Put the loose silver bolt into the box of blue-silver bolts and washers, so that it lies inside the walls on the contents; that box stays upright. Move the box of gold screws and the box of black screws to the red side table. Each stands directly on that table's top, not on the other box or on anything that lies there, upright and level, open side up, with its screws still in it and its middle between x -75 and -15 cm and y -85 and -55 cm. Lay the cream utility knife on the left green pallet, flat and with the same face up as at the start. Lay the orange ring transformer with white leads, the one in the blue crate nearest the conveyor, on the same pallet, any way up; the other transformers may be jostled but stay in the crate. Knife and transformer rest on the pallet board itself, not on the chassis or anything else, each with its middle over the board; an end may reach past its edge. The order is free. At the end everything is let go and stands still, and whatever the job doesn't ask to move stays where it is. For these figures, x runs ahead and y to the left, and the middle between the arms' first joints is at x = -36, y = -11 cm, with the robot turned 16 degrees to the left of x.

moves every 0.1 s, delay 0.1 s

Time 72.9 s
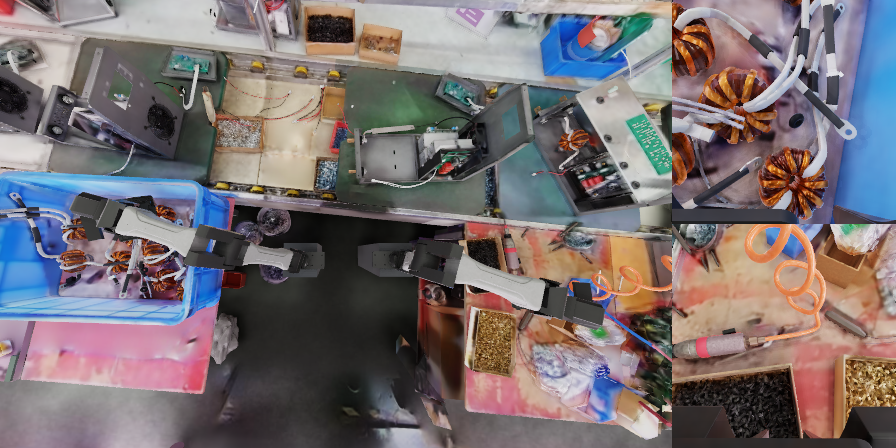C582 R653670213562578493494495400030 L358685280447584508480479596074

L503499499
L503503498
L502504499
L502504499
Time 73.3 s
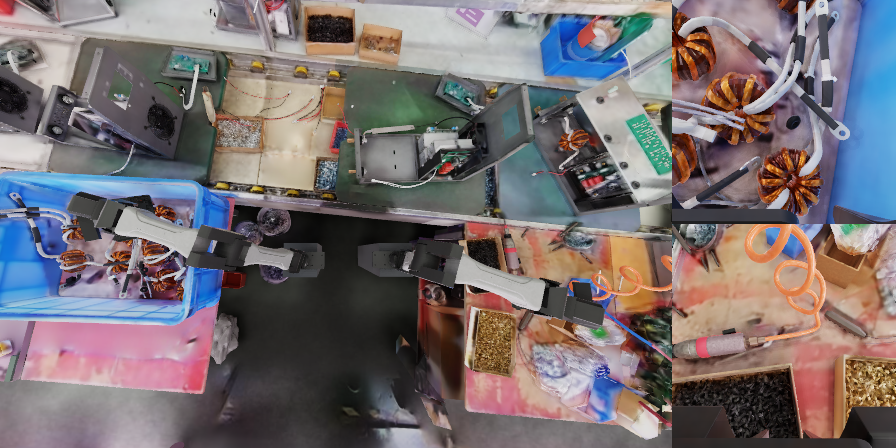C582 R653670213562578493494495400030 L358684280445583508481478596074

L502504499
L502504499
L501504499
L501504500
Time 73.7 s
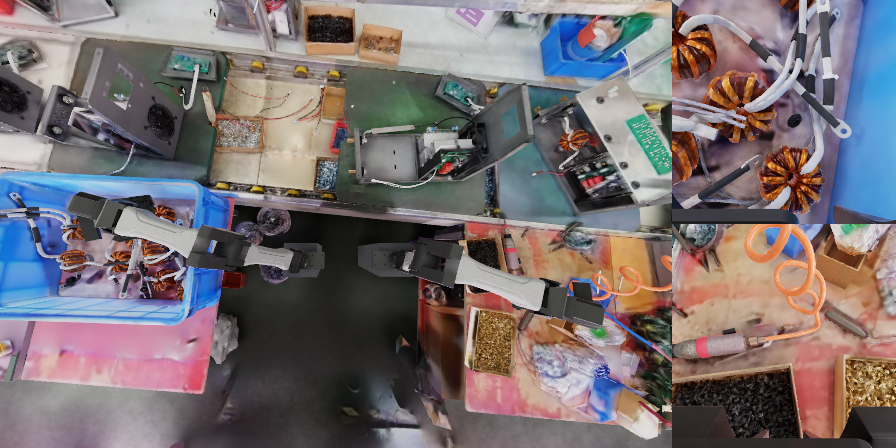C582 R653670213562578493494495400030 L358684280446584508481479596074

L500503500
L500503500
L500503500
L500503500
L497504501
L495505502
L490510503500500499500
L487517503501500498500
L488525503500500497500
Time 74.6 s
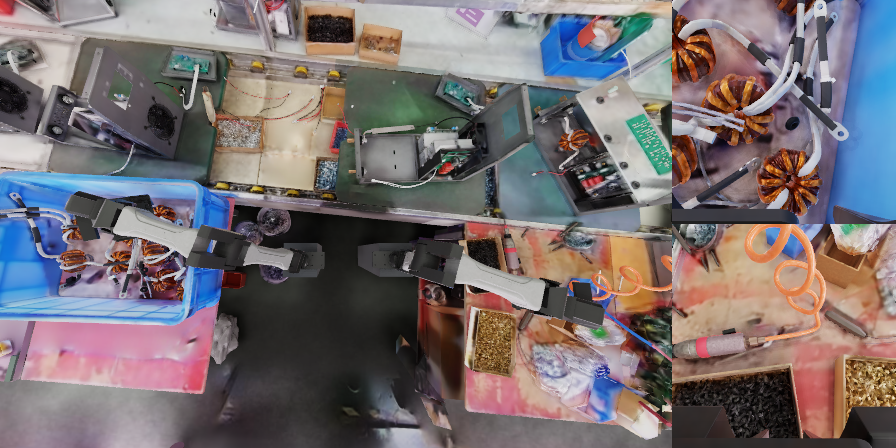C582 R653670213562578493494495400030 L357683280445583508481478596074

L491528504500500497500
L491522506
L490516507
L491513508
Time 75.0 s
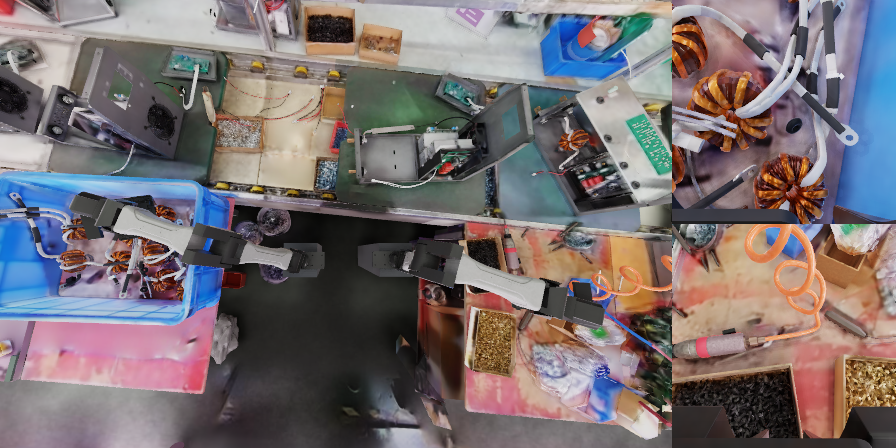C582 R653670213562578493494495400030 L356688281448585508481479596074

L492512507
L493509507
L493506506
L493504506
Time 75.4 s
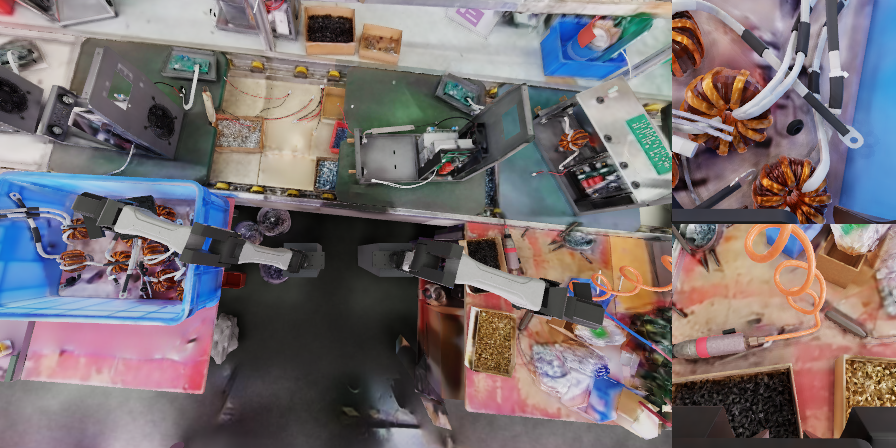C582 R653670213562578493494495400030 L355690281449586507480480596074

L494504506
L494505506
L495505505
L496503504
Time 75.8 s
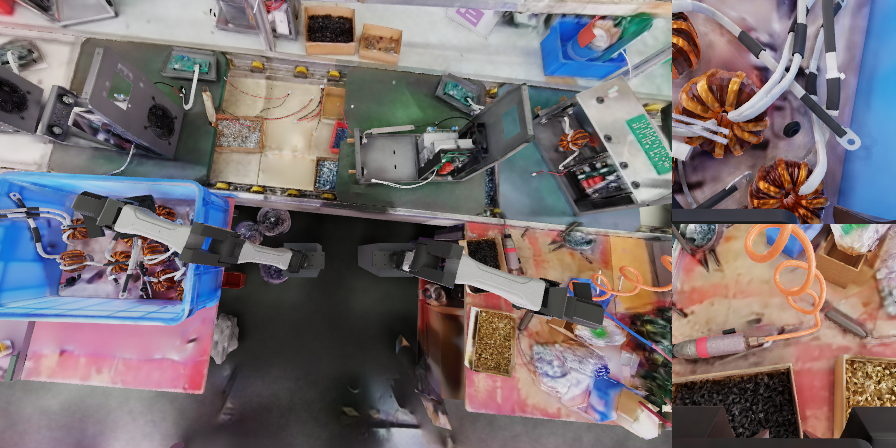C582 R653670213562578493494495400030 L354691282448585508481480596074

L497501502
L498500501
L498500501
L498500501
L498500501
L498499501
L499499501
L499500501
L499500501
hold
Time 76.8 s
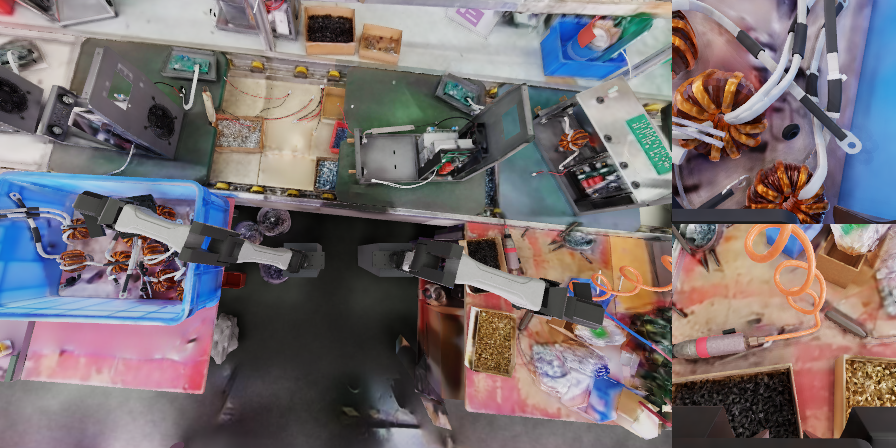C582 R653670213562578493494495400030 L354692282448585507480479596074

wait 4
L501503500499500499500
L501506500
L502512499498500496500
L503519498498500494500
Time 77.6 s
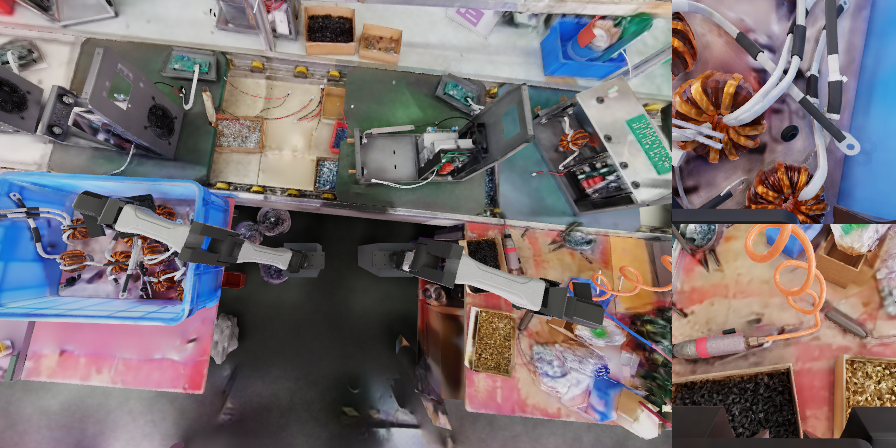C582 R653670213562578493494495400030 L353692282448585508480479596074

L508526497497500491500
L514530495496500489500
L520533493495500486500
L526542491493501483500
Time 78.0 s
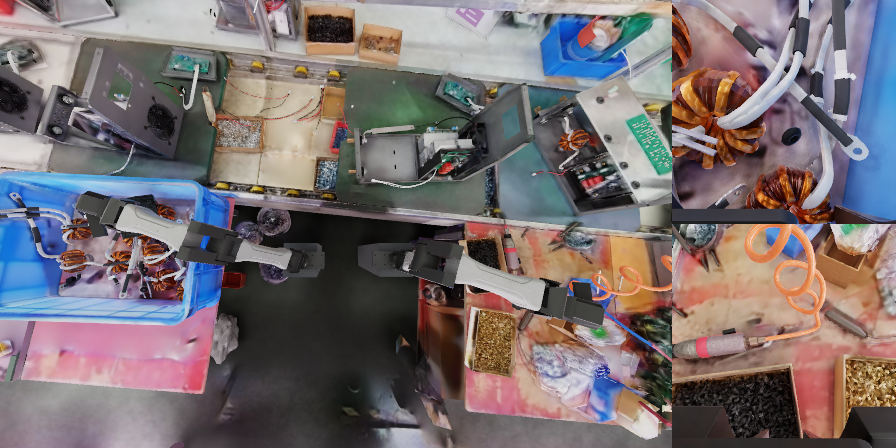C582 R653670213562578493494495400030 L352694283449586507480480596075

L529545490493501481500
L532548488492501480500
L532546488492501480500
L532546488492501480500
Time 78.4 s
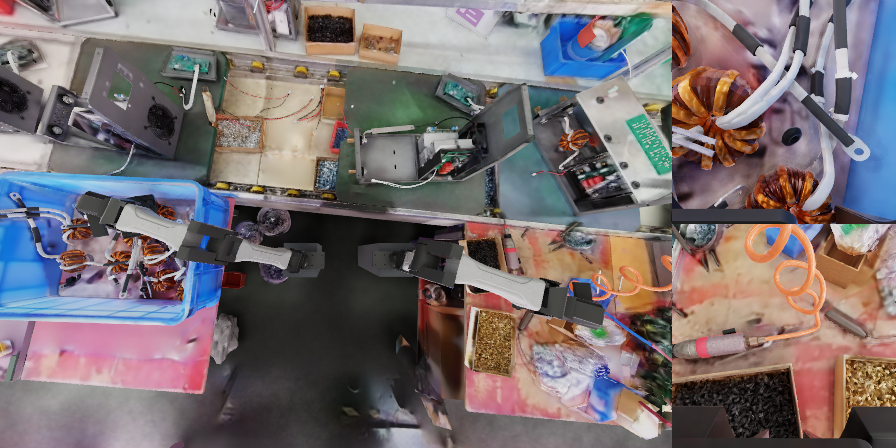C582 R653670213562578493494495400030 L352695283449586507479480596075

L532546488492501480460
L532546488492501480460
L532546488492501480460
L532546488492501480460
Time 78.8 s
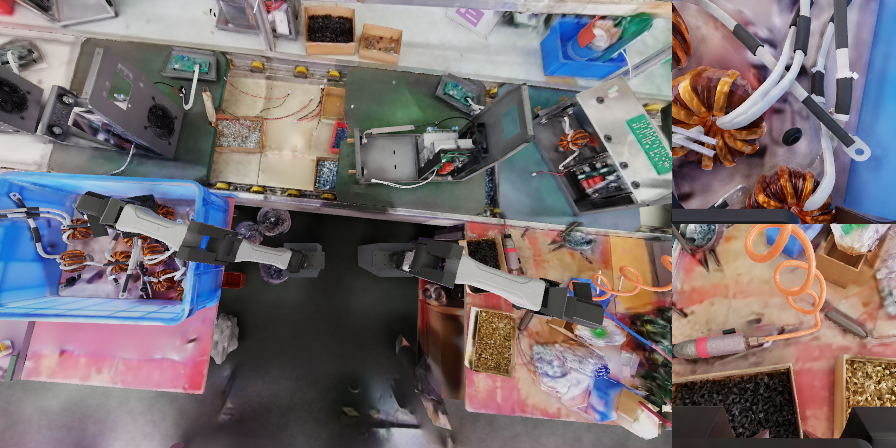C582 R653670213562578493494495400030 L352695283449586507479480596074

L532546489492501480460
L532546489492501480490
L532546488492501480490
L532546488492501480490
L532546489492501480490
L532546489492501480490
L532546489492501480490
L532546489492501480490
L532546489492501480490
L515524496496501490490
L499501503500500500490
L490473503501500509490
L481444504503499518490
L481430502501498522490
L481415500500497526490
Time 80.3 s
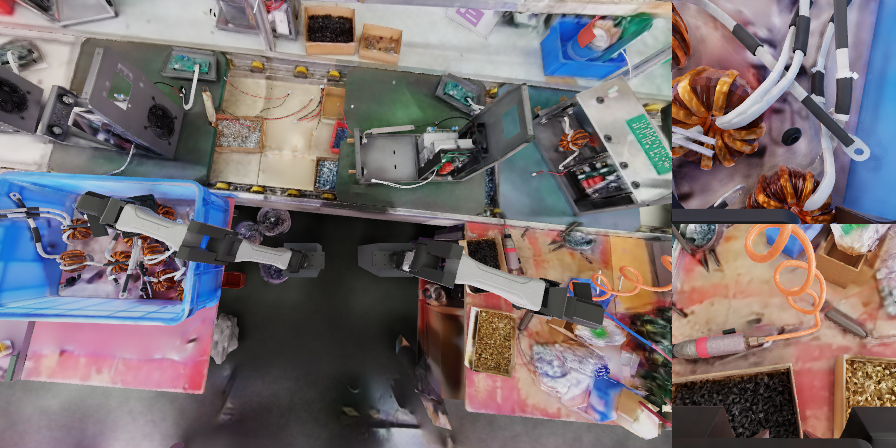C582 R653670213562578493494495400030 L352695283449586507479480596074

L483401497499497529490
L486386494498498532490
L493371491498499534490
L499357488498500536490
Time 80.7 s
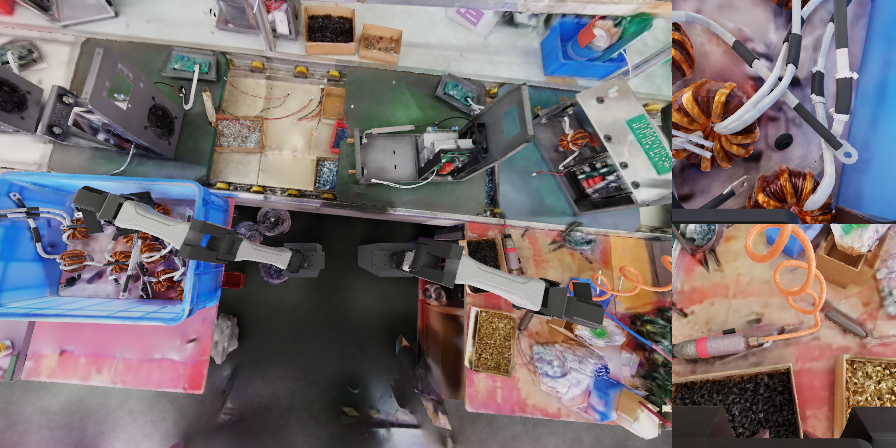C582 R653670213562578493494495400030 L351691284445583503479483596074

L505344487499501538490
L509334484499502540490
L518329481499503541490
L527328479500504541490
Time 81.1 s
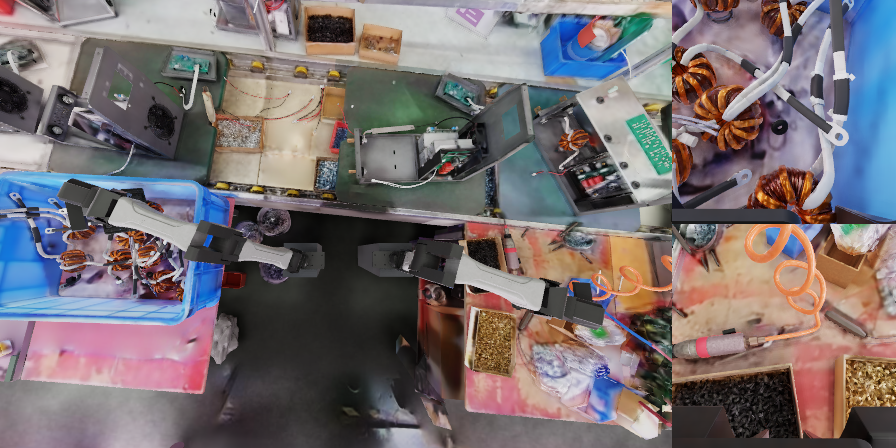C582 R653670213562578493494495400030 L353677282439579501483485597073

L542334475502503539490
L555346469501503534490
L561377465502502528490
L562409467502501522490
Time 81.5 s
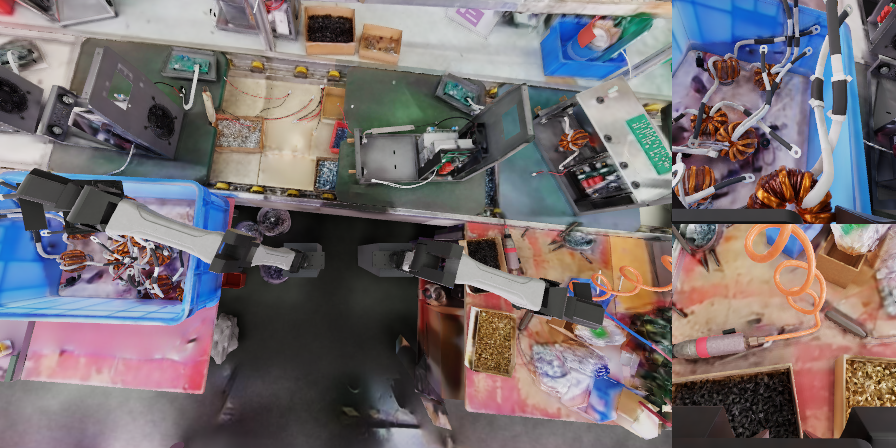C582 R653670213562578493494495400030 L361644279422563508494480598072

L555445471502499516490
L546468476503499512490
L526474483503498511490
L509468490504498513490
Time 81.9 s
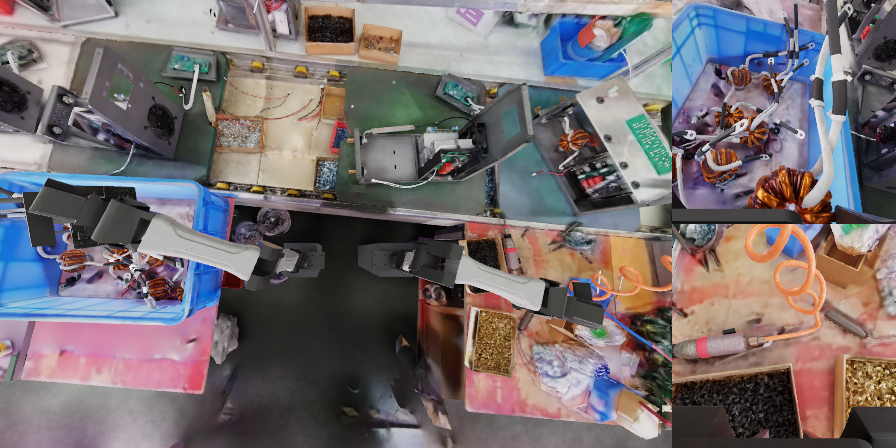C582 R653670213562578493494495400030 L378635273419559509496480598072

L500458494505499517490
L499455494505498517490
L499455494505498517490
L499454494504498518490
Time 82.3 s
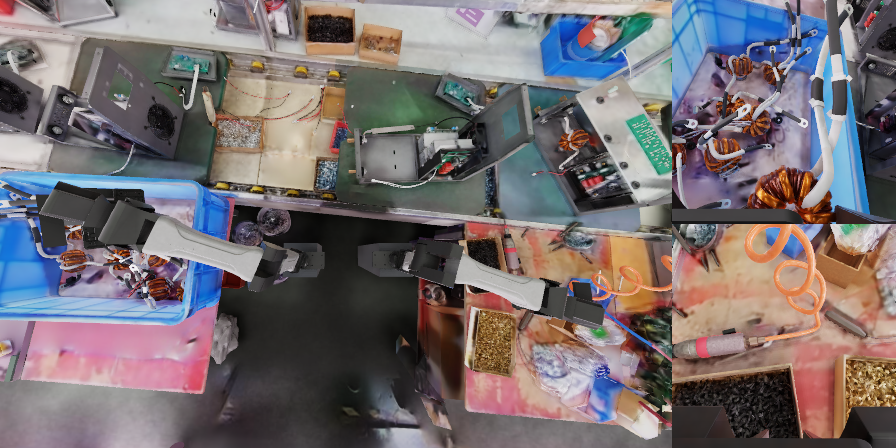C582 R653670213562578493494495400030 L380638272422562509496481598072

L499455494504498517490
L499458494504498516490
L498467495503498513490
L496479497502498509490
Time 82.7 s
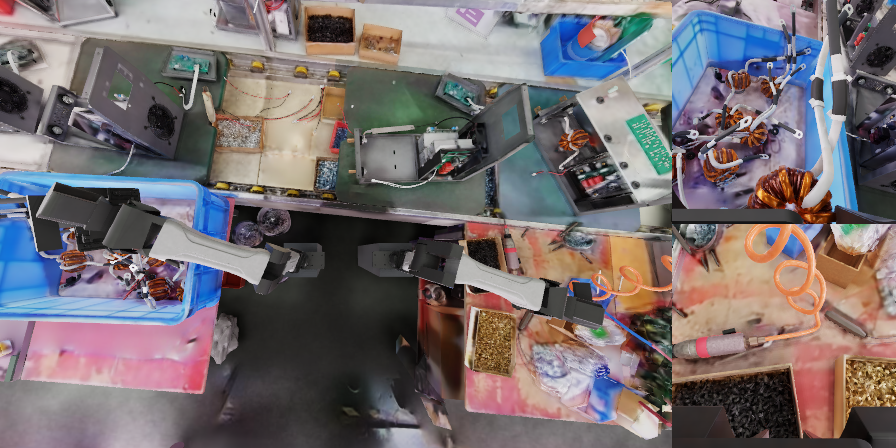C582 R653670213562578493494495400030 L381630271416554511498477597072

L494492499501499504490
L494502501
L496507501
L497507502
